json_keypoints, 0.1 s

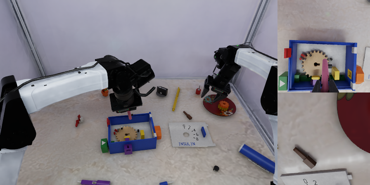R 455 -309 111, 6 26 -96, -31 -91 -27, 54. L 318 53 183, 44 -2 -90, 18 -98 12, 9. Camera -169 10 665, 77 0 -64, 0 -100 0
{"right": {"points": [447.3, -341.0, 226.5, 465.9, -275.9, 120.8, 443.1, -343.0, 101.0]}, "left": {"points": [265.4, 55.7, 290.5, 320.6, 38.4, 184.3, 315.2, 67.2, 180.9]}}

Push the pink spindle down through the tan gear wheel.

{"right": {"points": [449.7, -369.4, 219.1, 473.3, -315.4, 107.5, 450.3, -389.0, 94.5]}, "left": {"points": [275.0, 57.9, 279.5, 313.2, 45.6, 165.9, 310.3, 68.1, 164.7]}}
